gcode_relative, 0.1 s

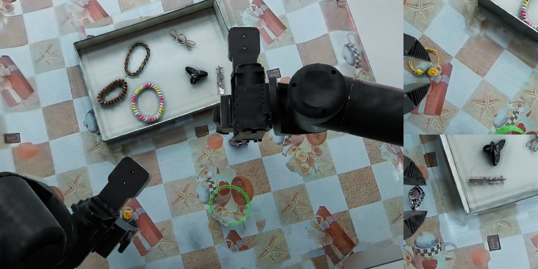R 399 -77 49, 6 0 -100, -22 -97 -1, 35. L 292 171 40, 12 -17 -98, -81 -58 0, 30. Camera 196 48 1018, 21 -5 -98, -26 -97 0

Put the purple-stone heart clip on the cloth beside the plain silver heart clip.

T1 G91 G1 X1.3 Y-0.2 Z-8.1 A0.1 B-0.2 C-0.1 S24.3
T2 G91 G1 X0.0 Y0.0 Z0.0 A0.0 B0.0 C0.0 S31.7
